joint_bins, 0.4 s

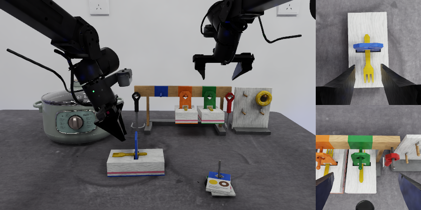R joints 18 114 108 -45 12 15, 509 -184 211, 64 -2 -77, -3 -100 0, 87. L joints -25 102 76 -50 23 59, 311 89 97, 3 -43 -90, -100 -6 0, 33. Camera -224 -15 309, 97 3 -25, 3 -100 0

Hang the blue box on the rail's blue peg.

128 128 128 128 129 128 255 150 115 93 169 181 134 168
